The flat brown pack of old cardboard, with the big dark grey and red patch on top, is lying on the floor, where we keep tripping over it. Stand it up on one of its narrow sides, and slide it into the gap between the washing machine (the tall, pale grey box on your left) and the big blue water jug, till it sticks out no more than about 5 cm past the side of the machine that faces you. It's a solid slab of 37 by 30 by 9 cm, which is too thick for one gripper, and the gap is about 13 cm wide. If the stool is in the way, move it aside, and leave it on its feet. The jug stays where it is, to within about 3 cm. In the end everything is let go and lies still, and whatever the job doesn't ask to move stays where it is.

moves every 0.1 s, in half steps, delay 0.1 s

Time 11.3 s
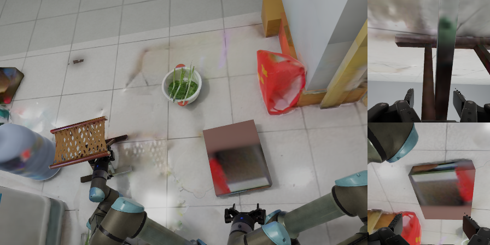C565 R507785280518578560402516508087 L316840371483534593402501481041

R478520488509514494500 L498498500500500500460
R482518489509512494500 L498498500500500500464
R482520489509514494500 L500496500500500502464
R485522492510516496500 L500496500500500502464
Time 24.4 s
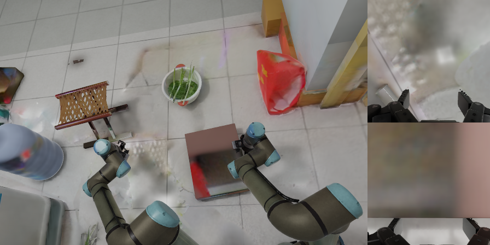C565 R510863356477597496484500599087 L344845355490599509465505406074

R410514481469504534478 L562530447459458462500
R408514483456504530488 L564532447459458462500
R410516483445506525478 L568538448461458462500
R408514481445508525487 L571540450459458464500
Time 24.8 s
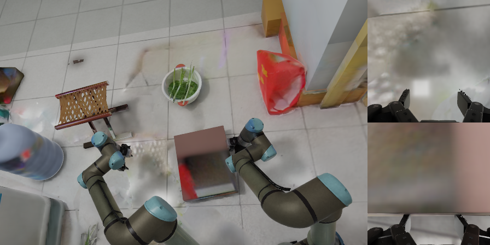C565 R493865352459587474484521596066 L356851345515597484491485402073

R410514481447508513478 L579548450459458464500
R410510483449504500488 L585554453459458462500
R410504483452498492489 L587560461466464467500
R410502481452500492500 L580560470471468472500
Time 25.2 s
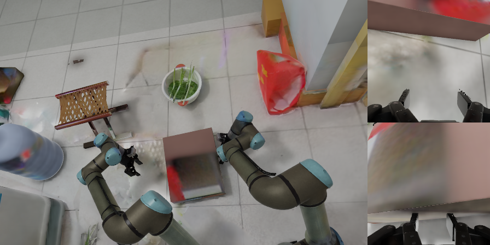C565 R475867349455571446487554583043 L373862336545583468511459410073

R414500482454500494500 L561550479483482485500
R418498483454500494500 L546540486491492493500
R429498488461500494500 L523520494
R437498488467500495500 L510506498
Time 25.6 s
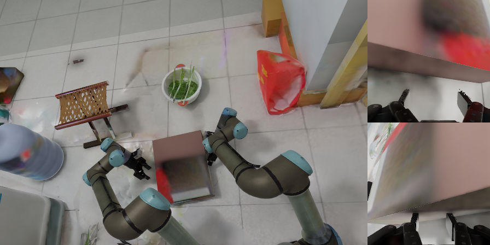C565 R461867346457556429490575565043 L381868334551579465514453413073

R454500490477500496500
R462500492486500498500
R475500494494500499500
R477500496
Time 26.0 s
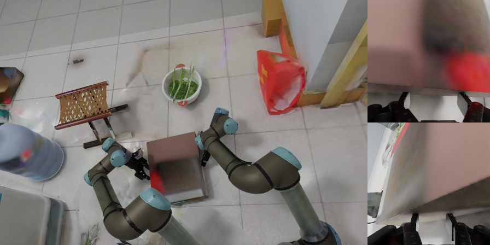C565 R455867345458550424491581558043 L380868333551579465514453413073

R483498497 L504498501
R488498500 L506498501
R490498500 L506498501
R492498499 L506498501
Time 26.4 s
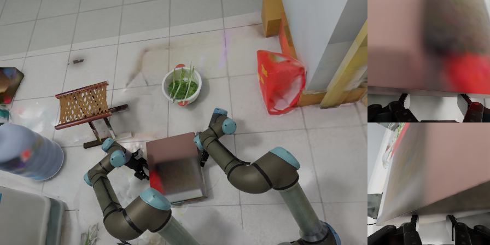C565 R454867345458550424491581558043 L380868333550579465514453413073

R492498499 L506498501
R492498499 L508498501
R492498499 L508498501
R492498499 L508498501
R492498499 L506498501
R492498499 L506498501
R492498499 L508498501
R492498499 L508498501
R492498499 L508498501
R489490498 L504488501504500497500
R485482496504500501500 L502480500
R477464496511500502500 L496464499510500500500
R473452496517500505500 L489456498514500502500
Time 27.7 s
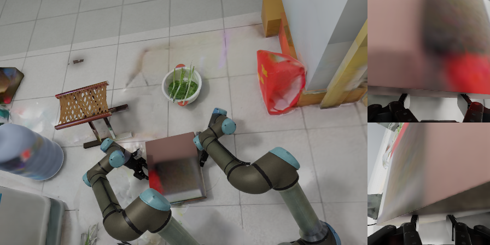C565 R453865344458552425491580560043 L379866333551580467514455412073

R461438494525500506500 L477440496527500504500
R454432492530500507500 L469434495531500503500
R441426490538500508500 L458426493539500504500
R437426488542500507500 L454428494543500505500
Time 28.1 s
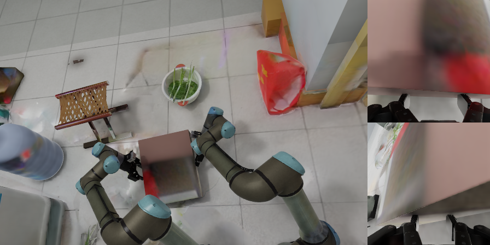C565 R446854343456563435489567573043 L372855332548586483515472405073

R433428487546500508500 L450432490548500506500
R435432487546500508500 L450434492546502506500
R433436487546500508500 L448438493545502505500
R433438489546500508500 L450442492545502505500
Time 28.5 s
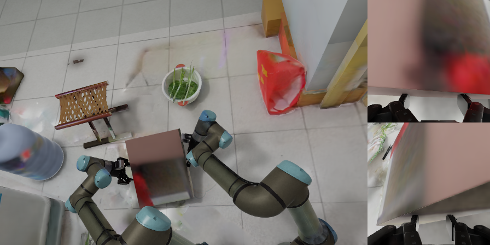C565 R434842341453578459486539591043 L360841330543589512515506401073

R433442489546498508500 L450448490545500505500
R433446489546498508500 L450450492546500506500
R433452487546500508500 L448456493546500506500
R433456489546500510500 L448460495548502506500
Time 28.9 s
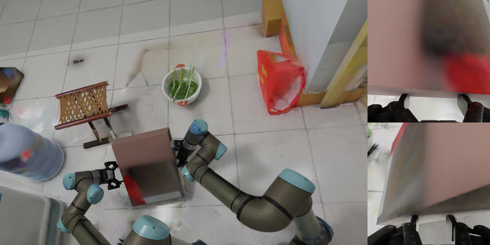C565 R424834340450585480485514598043 L350834329540585534515531406073

R433462487546500510500 L448466495548502506500
R433464489548498508500 L448468495548502506500
R433470487546500508500 L448474493546500506500
R433474489546498508500 L448480493545500505500
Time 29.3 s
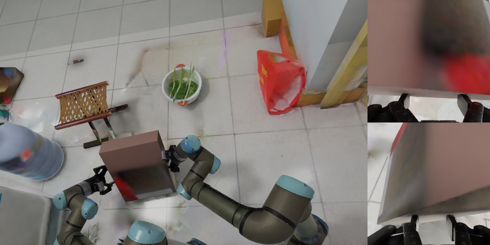C565 R413829339447585506485484598043 L339828328536573558512558420073

R431480489546500510500 L448488493546500506500
R433484487546498508500 L448494495546502506500
R437494486542498509500 L452502494541502505500
R443504487538498508500 L459510495537502504500
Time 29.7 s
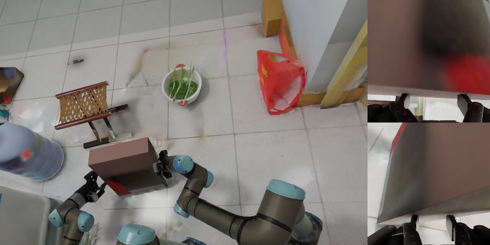C565 R403827337443577529486456589043 L328826326533555576509579439073

R454510490530498507500 L469518495529500501500
R464512492523500504500 L477520498523500502500
R474512492513498504500 L490518500514500500500
R481510493509498503500 L496516501508502501500
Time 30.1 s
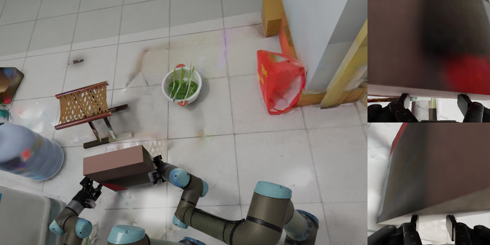C565 R396831337441570541488442581043 L322829325532543584507588453073

R489506494 L502512502
R493504493 L503510504
R493500493 L505506503
R493498493 L505504503
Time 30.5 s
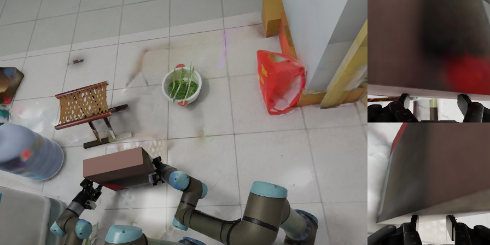C565 R396832337441569541487441580043 L322831325533542585507588453073

R493498495 L507502503
R495498495 L507502503
R495498495 L507502503
R495498495 L507502503
R495498495 L507502503
R495498495 L507502503
R495498495 L507502503
R495498495 L507502503
R495498495 L507502503
R495498495 L507502503
R495498495 L507502503
R499498496 L500502500
R506498497 L496502499
R520496501 L484502489
R534496507 L476500480
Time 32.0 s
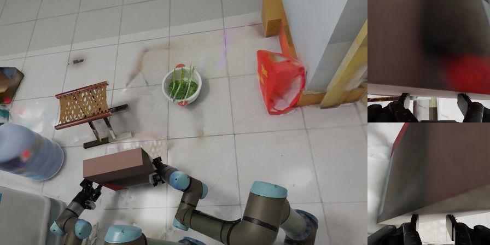C565 R397832336440569541487441580043 L321831325533542584507588453073

R558494517 L475500449
R573494522 L482500428
R597490534500500500510 L507500395489492508500
R610488540500500500510 L531500381478488516500
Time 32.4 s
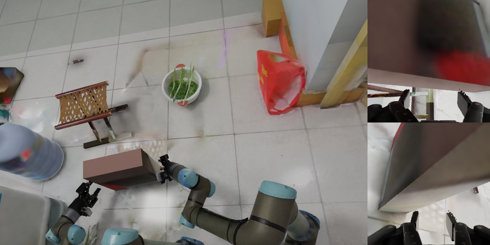C565 R409831340440569541487441580043 L318831313532543584507588452073

R620484549500502500518 L574504396468482524494
R618482549500500500509 L601506424466482526494
R617482553500500500515 L628514466464480528493
R617482553500500500508 L632520488464480528500
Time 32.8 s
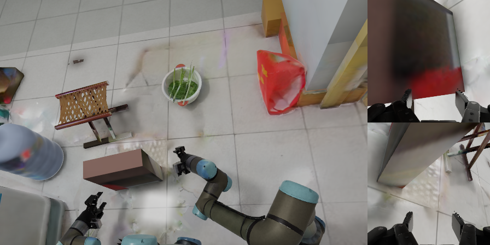C565 R431828349440569541487441580061 L334833297514564575500576435067

R617482555500500500514 L635532506462480527500
R615480554500500500508 L631538506462480527500
R615480556500500500514 L630546511464480526500
R615480556500500500508 L627548509464480526500
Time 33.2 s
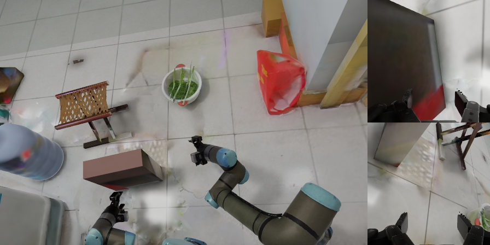C565 R452824360440569541488441580075 L358839298493581558498558418066

R604482551500500500512 L628550511464480526495
R591484546500500500506 L628548511462480527495
R569484537500500500505 L630546515464480528493
R558488531 L631542516464480526500
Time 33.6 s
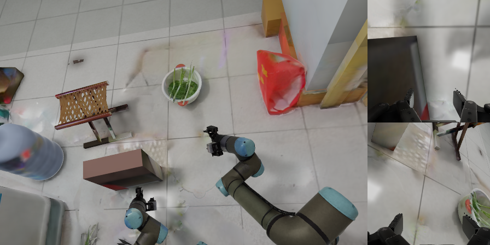C565 R469822368440569541487442580087 L381848300472589535501537407061

R538490522 L630536525464480526500
R529492515 L627528533464480526500
R513494508 L612516560464480528500
R507496503 L597508583464480526500
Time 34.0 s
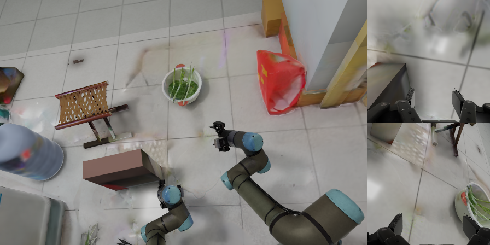C565 R475821371440569541487442580087 L405854306453588509509515402059

L554500613469484521500
L523500624474488516500
L481500617488494510500
L468502599495498505500
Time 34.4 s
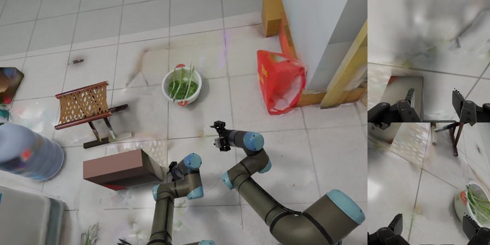C565 R475821371440569541487442580087 L410854330443582490517500401059

L452502565
L447500545
L452500518
L461500507
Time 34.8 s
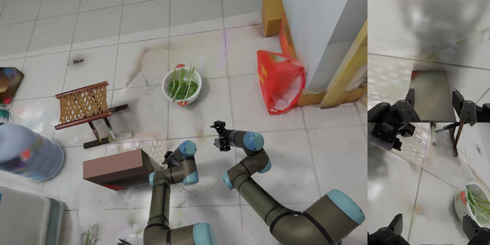C565 R475820371440569541487442580087 L402854338443582490517500401059

L482502499
L492502499
hold
hold
